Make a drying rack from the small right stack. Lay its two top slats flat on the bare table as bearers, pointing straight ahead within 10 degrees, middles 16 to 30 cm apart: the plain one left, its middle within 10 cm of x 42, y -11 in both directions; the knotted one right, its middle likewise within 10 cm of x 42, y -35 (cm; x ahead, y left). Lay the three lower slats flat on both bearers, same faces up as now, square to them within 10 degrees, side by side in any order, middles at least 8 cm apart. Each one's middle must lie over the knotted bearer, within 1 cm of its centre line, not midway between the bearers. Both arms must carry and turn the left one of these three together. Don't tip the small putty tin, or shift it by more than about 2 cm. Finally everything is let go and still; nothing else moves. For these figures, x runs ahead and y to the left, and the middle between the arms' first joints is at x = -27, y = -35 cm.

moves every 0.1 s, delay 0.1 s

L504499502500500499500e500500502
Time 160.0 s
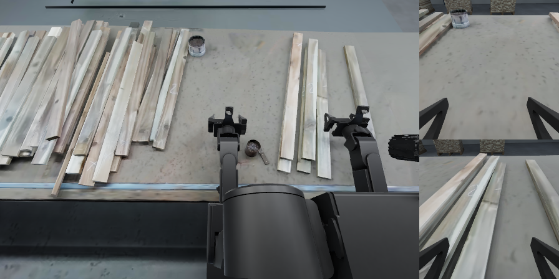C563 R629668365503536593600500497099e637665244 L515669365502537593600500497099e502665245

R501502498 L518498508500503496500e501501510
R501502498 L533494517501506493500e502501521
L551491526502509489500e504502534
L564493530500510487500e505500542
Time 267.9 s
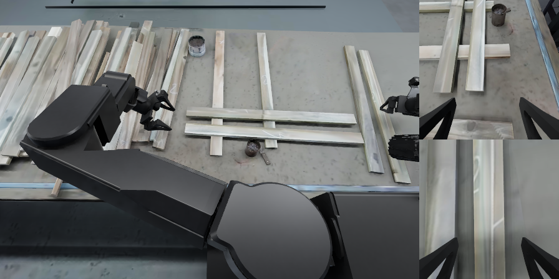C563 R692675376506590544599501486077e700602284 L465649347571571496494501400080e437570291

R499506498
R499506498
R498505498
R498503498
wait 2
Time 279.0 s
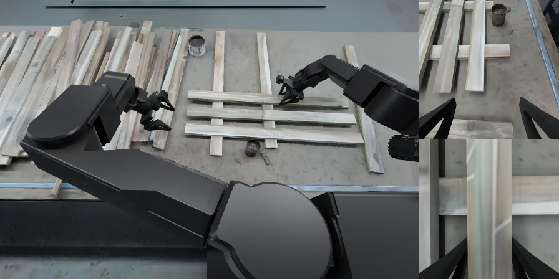C563 R579681394457590502506501600049e629601338 L465649347571571496494501400080e437570291

hold
hold
hold
hold
R500500500500500499533
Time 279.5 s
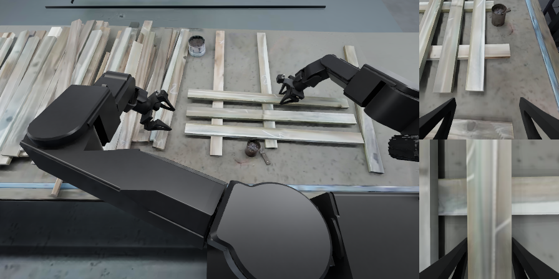C563 R579681395456590502506501600049e629601338 L465649347571571496494501400080e437570291

R500500500500500500533
R499500500500500500529
R500503497500500499509
R500504497
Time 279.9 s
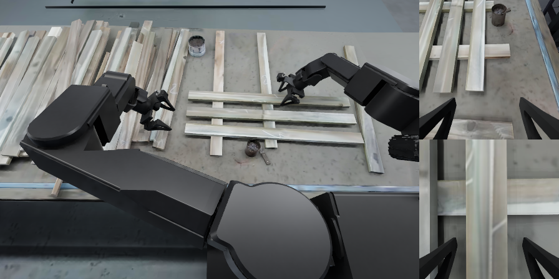C563 R579680396457590503506500600080e629600338 L465649347571571496494501400080e437570291

R499503497
R502504498
R503495498
R503486498
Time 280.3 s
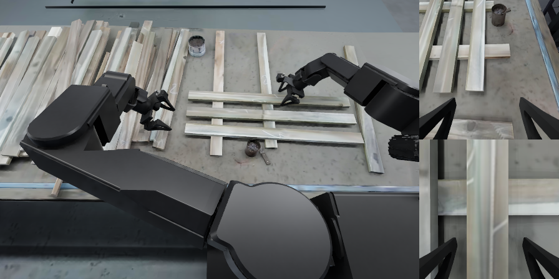C563 R579680395458591502505500600080e630601338 L465649347571571496494501400080e437570291

R504472498
R506464497
R514464489501499502500
R522468483
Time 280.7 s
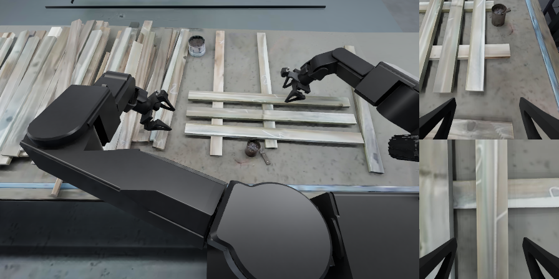C563 R582669393459591501507501600080e640601336 L465649347571571496494501400080e437570291

R521478482
R516484485
R502490491
R497495496
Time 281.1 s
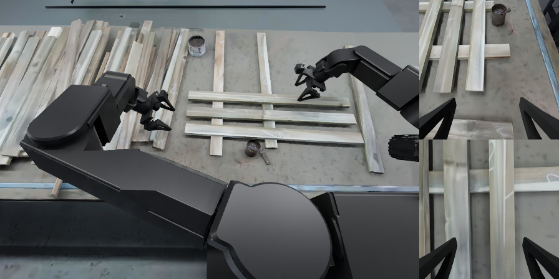C563 R590661388458591502506501600080e654601331 L465649347571571496494501400080e437570291

hold
hold
hold
hold
hold
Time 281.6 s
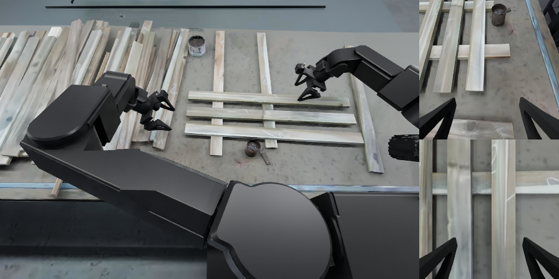C563 R589660387457591502505501600080e655601331 L465649347571571496494501400080e437570291

hold
hold
hold
hold
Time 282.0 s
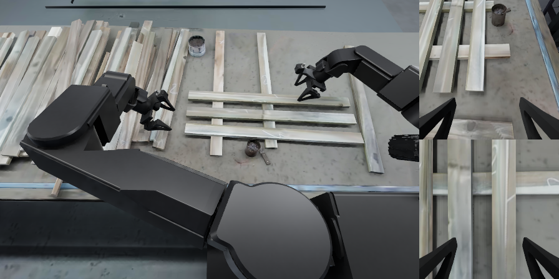C563 R589661387457590502505501600080e655601331 L465649347571571496494501400080e437570291

hold
hold
hold
hold
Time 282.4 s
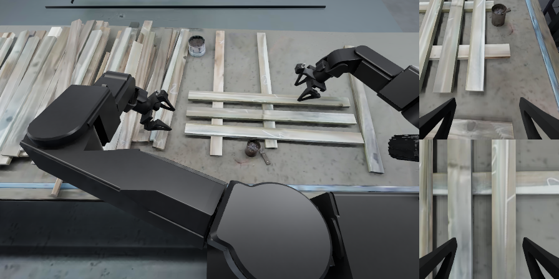C563 R589660387457590502505501600080e655601331 L465649347571571496494501400080e437570291

done
